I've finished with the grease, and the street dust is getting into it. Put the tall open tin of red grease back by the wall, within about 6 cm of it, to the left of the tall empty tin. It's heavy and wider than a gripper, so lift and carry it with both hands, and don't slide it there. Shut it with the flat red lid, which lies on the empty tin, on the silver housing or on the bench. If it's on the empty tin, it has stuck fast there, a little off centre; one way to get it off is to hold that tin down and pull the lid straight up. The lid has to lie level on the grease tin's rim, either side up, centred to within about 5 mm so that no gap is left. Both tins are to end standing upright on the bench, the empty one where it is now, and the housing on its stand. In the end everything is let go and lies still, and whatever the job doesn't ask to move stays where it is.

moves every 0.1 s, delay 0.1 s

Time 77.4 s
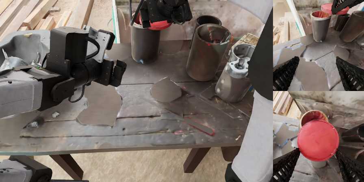C552 R516590386487583554597499523092 L482603357538551577589501455094

R492507517497500499500
R495509512496501499500 L500502499
R496510511496501499500
R494510514 L500502499
R494512512497500498500
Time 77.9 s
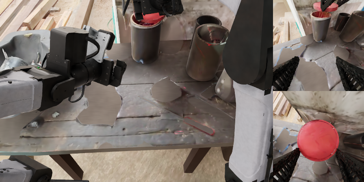C552 R512590394487583555597500523092 L482603357538551577589501455094

R496512506497500498500
R498511504497500499500
R499511504
R498512507
R498513507
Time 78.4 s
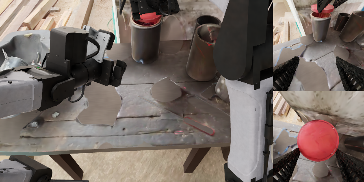C552 R511591397488583554597499523092 L482603357538551577589501455094

R499514505
R500513503
R500510502
R500510502
R500509502
R500510502
R500509502
R500510502
R500509502
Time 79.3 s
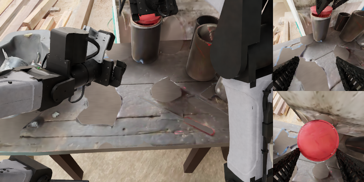C552 R510594398488584553597499523092 L482603357538552577589501455094

R500508502
R500504501
hold
hold
hold
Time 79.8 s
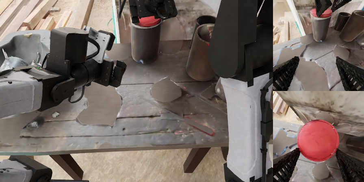C552 R510596398488585552597499523092 L482603357538552577589501455094

R500499501501500500514
hold
hold
hold
hold
R501501498
